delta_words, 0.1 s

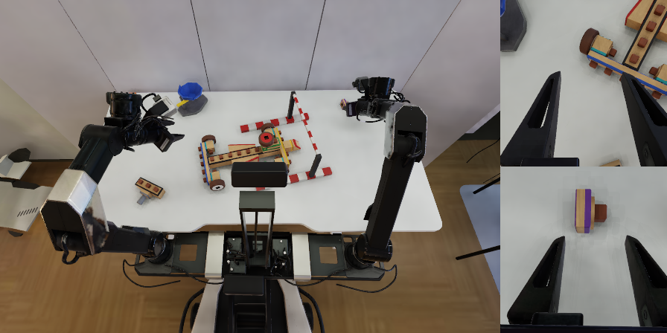R 372 818 695, -15 72 67, 98 1 20, 49. L -229 638 465, 44 69 57, 64 20 -74, 48. Camera 859, -2 88 47, 100 2 0

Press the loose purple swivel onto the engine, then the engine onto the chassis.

R left 3 up 1 away 1 tipaway 0 close 1 L left 1 up 2 near 1 tipaway 1 open 1
